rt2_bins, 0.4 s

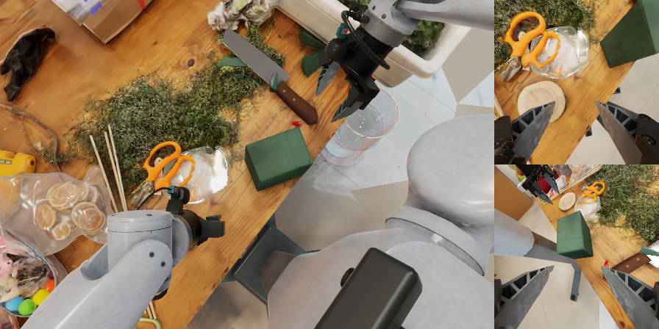R 189 -307 183, 3 60 -80, 74 -55 -38, 74. L 247 26 103, 2 -24 -97, -78 -61 14, 65. Camera 151 -3 765, 14 -19 -97, -78 -62 1

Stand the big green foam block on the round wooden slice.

0 125 134 124 129 131 131 42 128 112 138 114 119 81 75
